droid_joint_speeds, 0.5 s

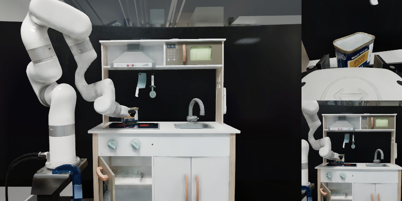R joints 55 -24 -21 5 129 51 -164, 206 321 328, 20 95 -25, 98 -21 0, 88. Camera 374 -762 450, -2 100 -4, 100 2 -1

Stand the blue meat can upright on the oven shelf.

[0.14, 0.01, 0.19, 0.00, 0.66, -0.10, -0.22, 0.01]
